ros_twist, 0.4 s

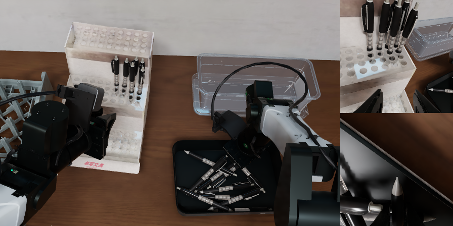R 415 -266 28, 9 8 -99, 62 -79 -1, 13. L 409 43 225, 76 -51 -40, -48 -86 19, 28. Camera 2 -7 879, 53 -10 -84, -4 -100 9

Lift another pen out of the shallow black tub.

right_twist: {linear: {x: 0.002, y: 0.000, z: 0.001}, angular: {x: 0.01, y: -0.01, z: 0.00}}
right_gripper: {position: 0.011}
left_twist: {linear: {x: -0.234, y: -0.014, z: -0.055}, angular: {x: -1.47, y: 0.51, z: 0.73}}
left_gripper: {position: 0.028}
